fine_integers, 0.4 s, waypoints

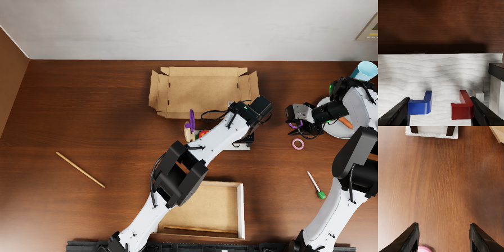R 404 -285 85, -1 57 -82, 100 3 0, 45. L 381 -93 47, 19 -2 -98, 2 -100 3, 51. Camera 42 55 868, 42 2 -91, 2 -100 -1
40399,-28548,8510,-18432,-18946,-5849,4477,38056,-9319,4722,31029,318,2986,5061

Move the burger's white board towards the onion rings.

40400,-28549,8511,-18436,-18944,-5869,4498,39175,-10703,3882,31326,540,4035,1013
